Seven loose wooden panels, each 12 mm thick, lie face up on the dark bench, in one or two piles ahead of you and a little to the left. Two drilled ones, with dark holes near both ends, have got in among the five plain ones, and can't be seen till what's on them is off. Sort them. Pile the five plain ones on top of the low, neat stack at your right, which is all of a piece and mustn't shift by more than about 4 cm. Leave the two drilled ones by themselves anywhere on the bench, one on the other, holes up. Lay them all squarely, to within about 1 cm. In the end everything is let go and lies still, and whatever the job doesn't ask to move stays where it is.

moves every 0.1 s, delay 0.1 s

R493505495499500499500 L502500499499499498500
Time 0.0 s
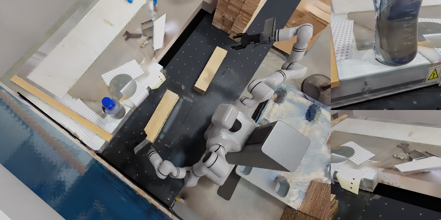C576 R593737410420557521523497597062e671735367 L448796285447556564577500564062e530784222

R486510489498501497500 L504500499498499496500
R479515484497500496500 L506499498496499495500
R476517482496500495500 L507499498496499493500
R479515485497500496500 L505498498496500495500
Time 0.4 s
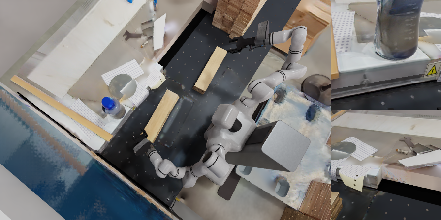C576 R587742405423561519524500597062e671735367 L450796284450562561575496566062e526783221

R478514484498500496500 L505498498496499495500
R476516483497500495500 L506499498496499493500
R474518481497500494500 L507499498495499494500
R484510489499500496500 L504499499497500497500
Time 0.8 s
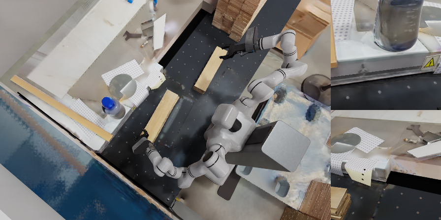C576 R577749398427567516526505597062e670732369 L453796284455569557573492568062e520779221

R485510489499499497500 L504499499497500496500
R479515485496501496500 L506499498497498493500
R474518481497500495500 L506498498496499493500
R484510489500499496500 L504499499497500497500
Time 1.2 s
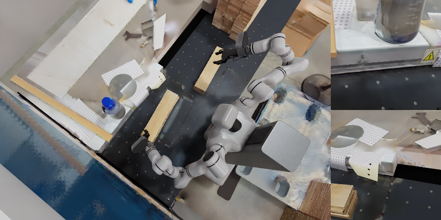C576 R569755392431572513528508596062e668727372 L455796283460575553571489570062e515776221

R484510489499499496500 L504499499497500496500
R478514485497501496500 L507500498497499494500
R475517481497499495500 L507498498496499493500e485483494
R485510489499499497500 L504499498497499496500e490486491
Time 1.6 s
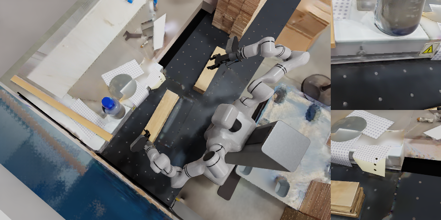C576 R561760386436576510529511595062e663719376 L457796282466580549569486571062e510772222

R484509489499499497500 L502498496497499497500
R478514485497500495500 L505499497497499494500
R475516482498500495500 L507499498496499493500
R484508490501499497500 L504499499497499496500e491485491
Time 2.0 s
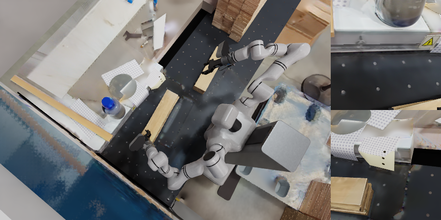C576 R553766380440580507531515594062e656706378 L459796281471584545566483573062e506767221

R484508489500499497500 L505499499497500496500e492483488
R478514484497500496500 L504499495496499494500
R473513483498500495500 L505498495496498493500
R479500497502502498500e447442456 L504498498498499496500
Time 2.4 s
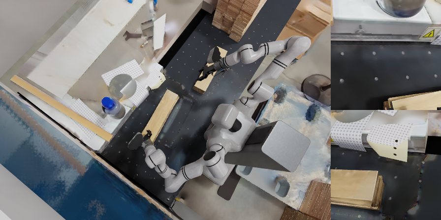C576 R546771372444583501529518594062e643686373 L462796280478589541563481575062e502761219

R483520495498505493500e441467476 L504499499497499496500e494484492
R485528489495504491500 L507500498496499493500e492479491
R481526487495503493500 L504497495496498494500
R490517493497502495500 L502498497498499497500
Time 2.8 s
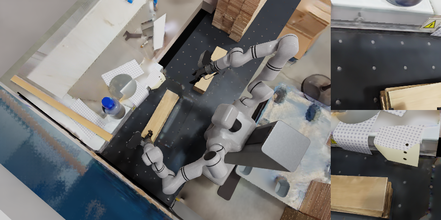C576 R536776368448586500532519593062e622671362 L465796280485592537560479577062e499755218

R488515491498501495500 L504499498498499496500
R480517485497501495500 L507499498497498493500e493481496
R477521482496501494500 L507499498496499492500e492477496
R488515490497501496500 L501497497497499497500
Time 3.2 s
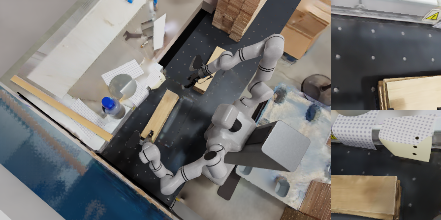C576 R529782362454588497534521591062e607671361 L467796279492594533557477579062e497751218

R488515490497501496500 L502497498497498496500
R481516486497501495500 L506499498497499494500
R480517485497501495500 L506499498497499494500e495484499
R487515488497501496500 L505499498498499495500e497483495
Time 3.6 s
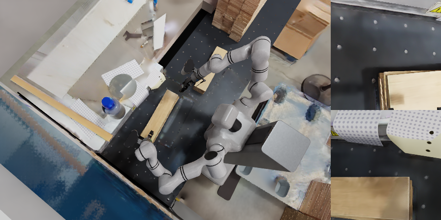C576 R521787357458591494537523590062e595674360 L469795278499596529553476581062e495746219

R490512491498500497500 L501497498498499497500
R490510492498500497500 L501498498498499497500
R491508493498501497500 L503499499499499497500
R494507494 L502500499e499490497
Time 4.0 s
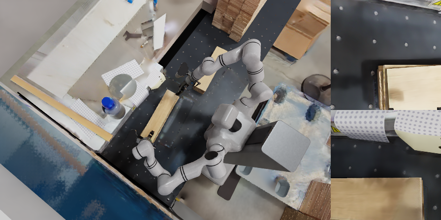C576 R516791353462592491538525589062e587677359 L470795277503596526551476583062e494741219

R495506495 L502500499499500498500e499489496
R495505496499500499500 L499499498
R495504496 L500499499499499499500
R497504496499500498500
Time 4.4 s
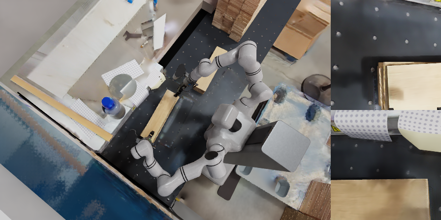C576 R514793351463592490539525588062e584679358 L471795277506597525550475583062e493739218

R496504496 L502500500499500499500
R496504498 L502500499e499491498
R499503498 Le500491497
L498498499
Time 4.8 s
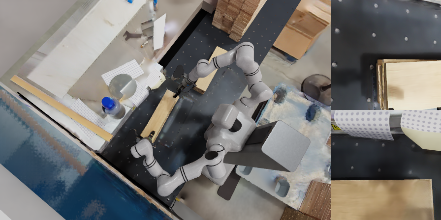C576 R513794350464593490540525588062e582680358 L472795277507597525549475583062e493737218

hold
hold
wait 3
R495501502 L495501502499499499500
R490501504500500502500 L490503504499499498500
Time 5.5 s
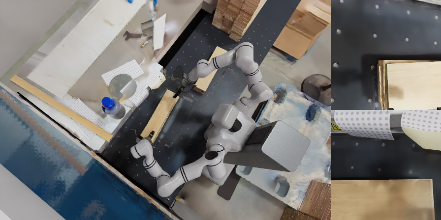C576 R512794350464593490540525588062e581681358 L471795277507597524549476584062e493736218

R486512507501499503500 L486512508499499498500
R484522509501499504500 L486521509499499498500
R490526506 L492524508
R497525503 L497524505
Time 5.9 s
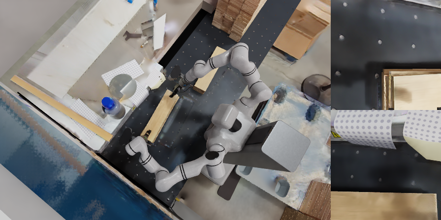C576 R506800353460591490538526589062e577685360 L466800279509597523547476585062e492737223

R499522500 L500523503
R499521501 L501522500
R498513498 L503514503
R498506495 L505507506
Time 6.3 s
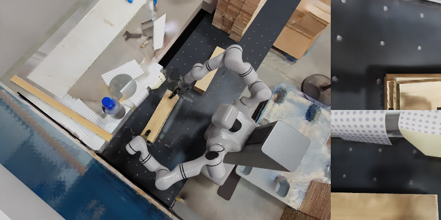C576 R506808353460591490538526589062e573690361 L465808280509597523547476585062e492741224

R494501491 L506502511
R493500488 L507501513
R495499491 L505500510
R496498492 L506498509
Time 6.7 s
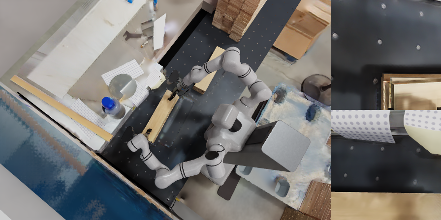C576 R504809351461592491538525589063e571691359 L466809282508597521546477586063e492742225

R497492493 L506493509
R498486494 L507487510
R500476498 L509476514502502499500
R503469502 L513469518503502499500
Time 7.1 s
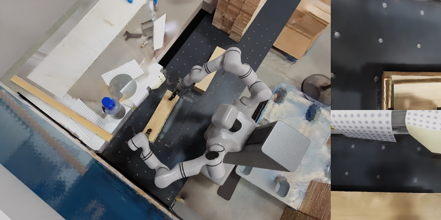C576 R505807350462592491538525589063e573689358 L467807282508598519546479586063e492741226

R506466505 L515466521504502499500
R507466505 L517468521503502499500
R504473503 L514475519503503500500
R501480501 L511481516504503500500
